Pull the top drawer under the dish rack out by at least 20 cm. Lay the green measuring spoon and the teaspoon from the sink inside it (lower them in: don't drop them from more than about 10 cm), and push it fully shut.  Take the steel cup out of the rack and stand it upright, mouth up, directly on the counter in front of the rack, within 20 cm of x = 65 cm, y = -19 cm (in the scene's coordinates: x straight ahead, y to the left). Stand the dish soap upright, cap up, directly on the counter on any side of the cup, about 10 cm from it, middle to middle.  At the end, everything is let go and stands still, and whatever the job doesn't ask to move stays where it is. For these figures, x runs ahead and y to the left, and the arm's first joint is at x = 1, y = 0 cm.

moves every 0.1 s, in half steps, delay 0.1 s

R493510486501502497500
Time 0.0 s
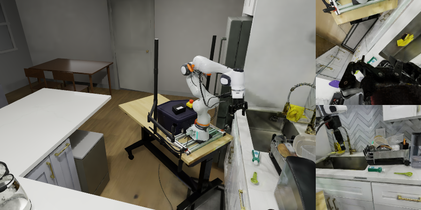C526 R642683566513599488592493538087e574622677

R487520471502504493500
R472542436503510486493
R462556414504512482493
R454566398505514479489
R455566397504514477495
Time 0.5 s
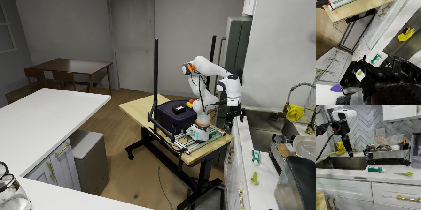C526 R634694549524597490594480528079e577616667

R457564396504514477490
R455562397504514477495
R457562396507514478489
R459562394504514477495
R459564394504514477490
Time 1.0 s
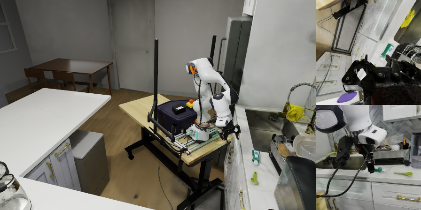C526 R622710524541591490591461513063e585609640

R459566396504514477495
R466572395504514477490
R471576393504514477495
R480584399504514477493
R483586402504514477500
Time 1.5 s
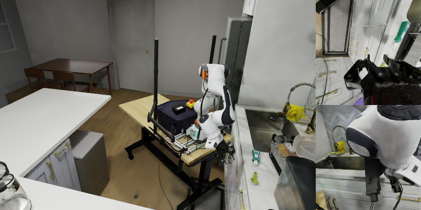C526 R613730499556582487582443498053e603614605

R489590408504516475495
R493592411504514475500
R500594415504514477500
R501592416503514480500
R503564439503510484500
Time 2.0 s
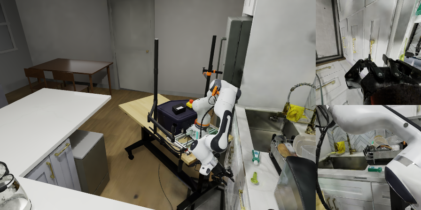C526 R611755477569570482568428484048e614635575

R502540459503506490500
R501510480
R501500491
hold
hold
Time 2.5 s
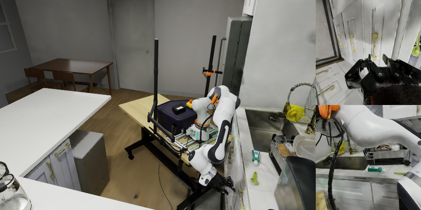C526 R611760472572567481565426482048e612644568

hold
R513510500500500500490
R525520497500500500490
R548542493498500501484
R562556488498500501491
R558556485498500501492
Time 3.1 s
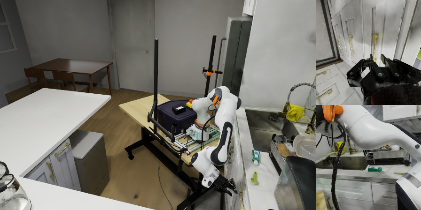C526 R620767472572567481564425482029e614647567

R545546483
R523524487
R512514493
R505506496500502500472
R503502497500500500472
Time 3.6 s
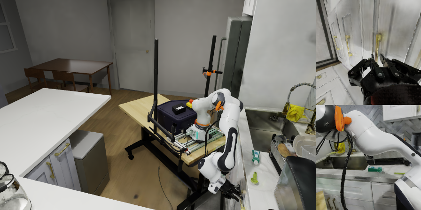C526 R626773470572567480564425482024e617651565

R501502497500500500476
R499502498500500500486
R499502498500500500490
R499502498500500500490
R499502498500500500490
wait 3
R490502502
R480502503
R444502515
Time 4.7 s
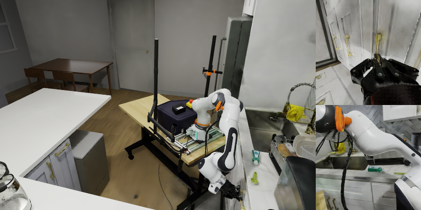C526 R626773470572566480564425482010e615651564

R413502524
R380502532
R368502536
R374502534
R383502530
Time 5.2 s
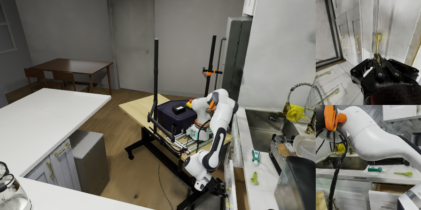C526 R600773477572566480564425482010e605651563

R388502531
R386502532
R393502529
R403502525
R442502515
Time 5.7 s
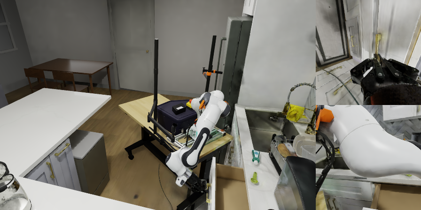C526 R573773484572566480564425482010e594653562

R470502507
R497502499501500502516
R504502499501500502516
R504502499500500500516
R502502499500500500507
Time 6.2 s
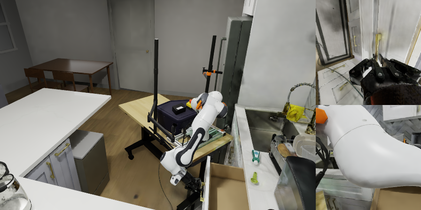C526 R569774485572567480564426482026e590654562

hold
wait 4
R494492502503500508500
R488484507504500518500
R480464516508496540500
R480452522511494553500
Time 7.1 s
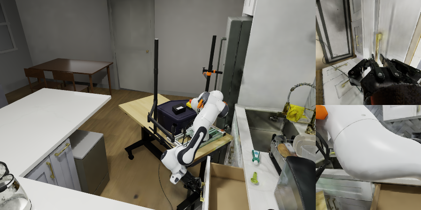C526 R566771486563576483574435481026e596649565

R492434524512488562500
R502428527510480560500
R511410524506472556500
R522396520504468550500
R549396501505480537500
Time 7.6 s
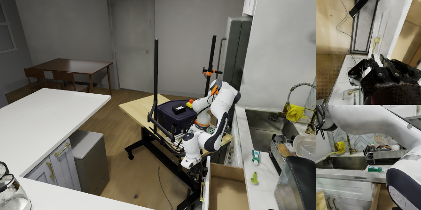C526 R567750490519598495598481498026e616633578

R574406486505494526500
R593426468504510516500
R599434461503520508500
R604438457503522503500
R603436455504522505500
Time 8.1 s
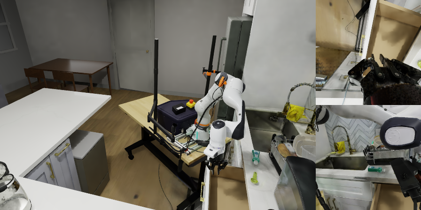C526 R592730482507600497599493489026e627626590

R609442460504524505500
R612452463504524505500
R616474478504524505508
R622488489504526505508
R622512506502524506516
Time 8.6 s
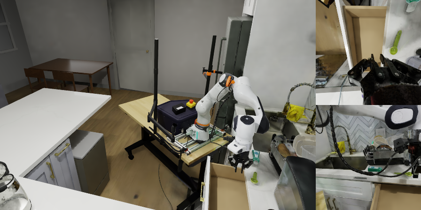C526 R623720475503600499594497467035e635628592

R616524515502522506510
R578526516501516504512
R551518511499512503500
R514506503500506500500
R504500500
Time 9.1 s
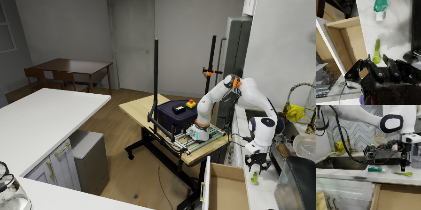C526 R642725478500600500589500455049e642631595

hold
hold
hold
hold
hold
hold
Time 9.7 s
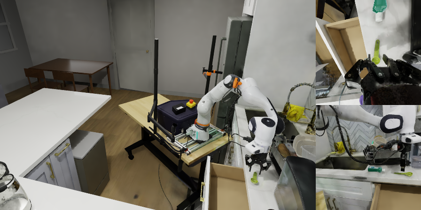C526 R642725478500600500589500455049e642631595

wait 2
R504512500500502500500
R509526501500506500500
R510544498498508501500
R508554497499506503500
R504542499
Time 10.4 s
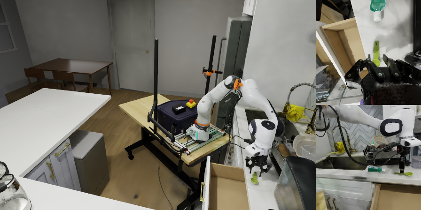C526 R644732478500600500588500452049e643632594

R501524497
R500506496
R499502498
hold
hold
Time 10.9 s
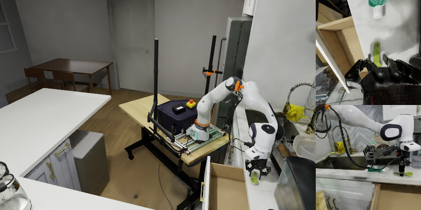C526 R644735478500600501587500451049e644634593

R499500498498500501460
R499502498498500501460
R500502500500500500460
R501502502500500500464
R500500500500500500474
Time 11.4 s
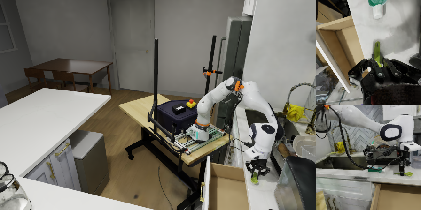C526 R644735478500600500587500451021e644634593

R500500500500500500479
R500500500500500500479
R500478500500500500479
R500458500
R484422504500492500490
R467402508500484500490
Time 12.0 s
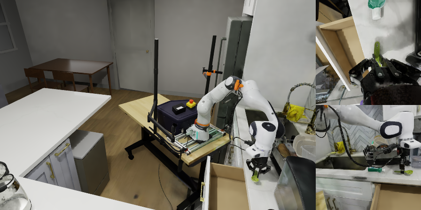C526 R643728478500600499588500453021e641631594

R426424513502464499490
R399458516503446501490
R380500515501438502490
R387510512498436501490
R406526511499436498490
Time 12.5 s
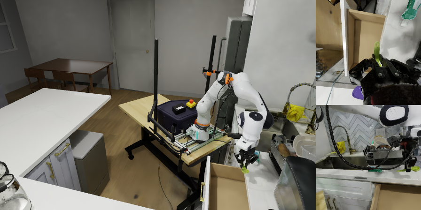C526 R619717481500600500600500499021e630623596

R418542509500434500490
R450572504500434500490
R474590499498436501490
R496612495500440500490
R504624492500446500490
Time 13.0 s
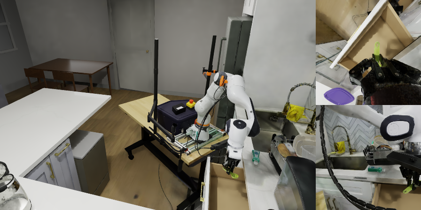C526 R606736482500600500583500556021e625625590

R508632493499464498490
R504634492497480499490
R500632496497492499490
R502630495
R502612495
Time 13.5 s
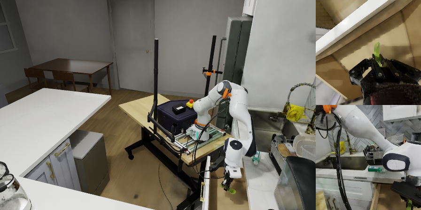C526 R607771482500600500572500570021e628637578

R502594493
R504554492
R502528495
R503506497500500500519
R501502497500500500519
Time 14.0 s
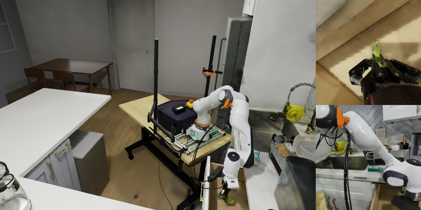C526 R607785482500600500572500570021e629647571

R501500497500500500519
R501500497500500500511
hold
hold
hold
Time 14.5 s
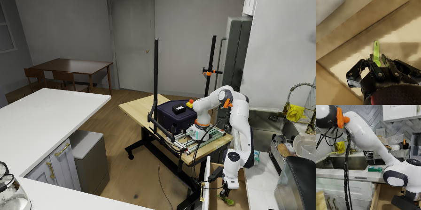C526 R607785481500600499571500570040e628645572

hold
R500480500
R500460500
R501412502
R500382506
R501364508
R500366511
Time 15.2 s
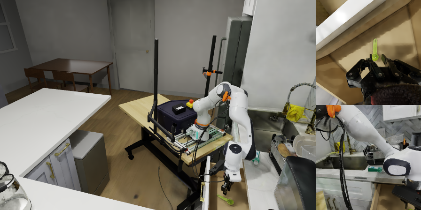C526 R607762481500600499571500570040e625635580

R499370513503496501500
R502368518503494503500
R508370527503492503500
R515374535504490505500
R532396558504488505500
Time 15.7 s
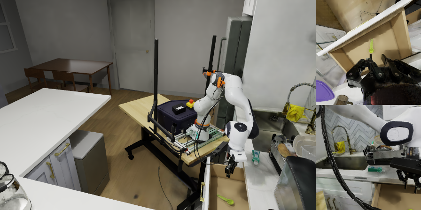C526 R609728485498600501567501574040e617619596

R543414576504488505500
R562450599504488505500
R569472607502488506500
R578496612501490504500
R578502612501490504500
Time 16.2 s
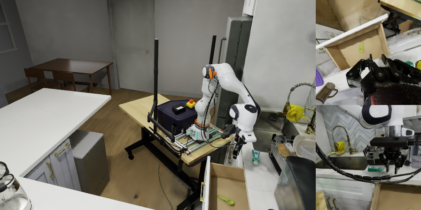C526 R625715508494600503558501581040e604609615

R573506611501490504500
R578506612501490504500
R580506613503490503500
R575506611503490503500
R578504608501490504500
